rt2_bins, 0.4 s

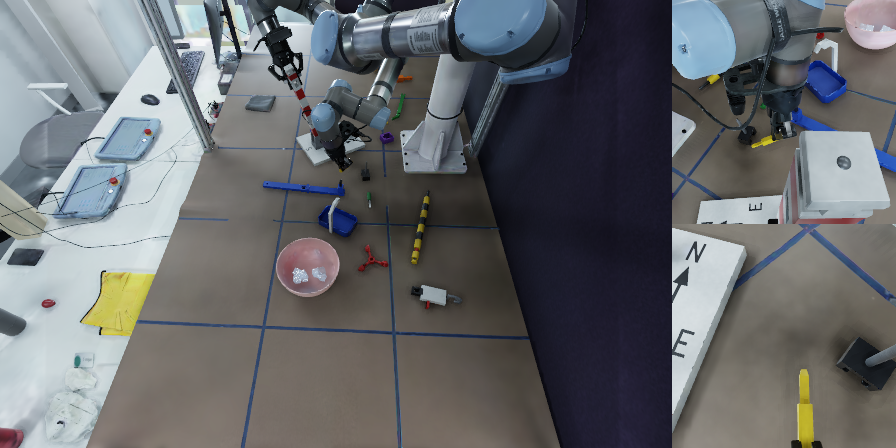R 384 167 67, -19 -22 -96, -74 68 -1, 10. L 560 2 320, -41 47 -78, 86 50 -15, 34. Camera 360 1117 1016, 3 -58 -82, -100 -4 -2

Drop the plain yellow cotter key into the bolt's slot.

0 128 127 128 129 127 128 255 128 128 128 128 128 128 154
